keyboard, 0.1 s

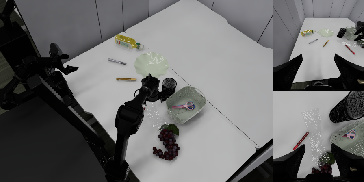R 92 1136 702, 9 98 15, 99 -11 13, 81. L -358 1002 871, 71 53 47, 56 -3 -82, 100. Camera 1259, 0 83 56, 100 0 0

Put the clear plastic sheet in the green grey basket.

R> a3 f7 s1 k1 q3 z7
